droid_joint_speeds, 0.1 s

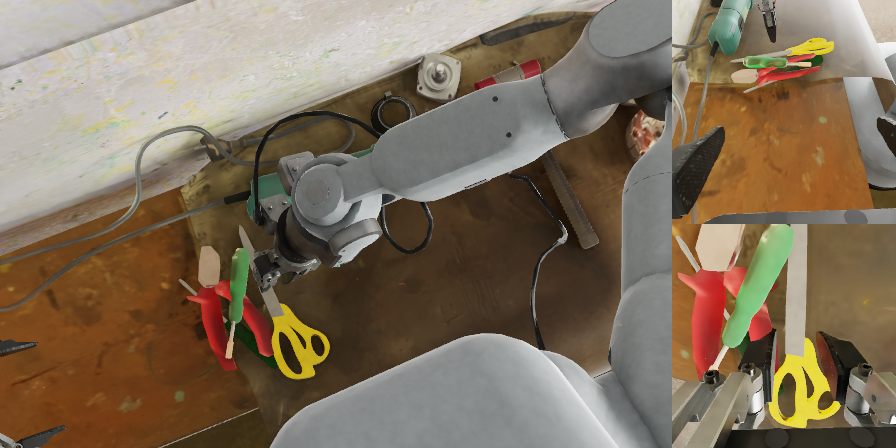R joints 7 58 -82 104 150 -8 45, 296 35 59, -9 31 -95, 0 -95 -32, 32. L joints 122 1 -49 -91 -45 -32 62, 266 321 191, 0 -78 -63, -100 0 0, 100. Camera 96 29 1292, 19 -8 -98, -39 -92 0

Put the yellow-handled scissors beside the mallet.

[-0.10, 0.09, -0.01, -0.12, -0.07, 0.03, -0.02, 0.68, 0.00, 0.00, 0.00, 0.00, 0.00, 0.00, 0.00, 0.00]
